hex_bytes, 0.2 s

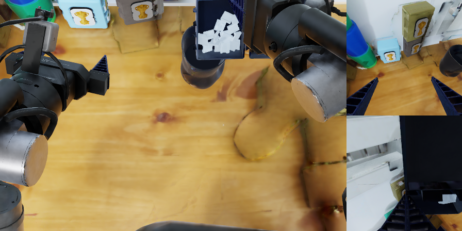R 104 658 393, -34 58 74, 3 80 -61, 3. L -171 705 311, 21 59 78, 97 -3 -24, 103. Camera 926, 0 96 27, 100 0 0

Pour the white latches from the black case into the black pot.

79B7798519A77DF761FFF800800800800800800000
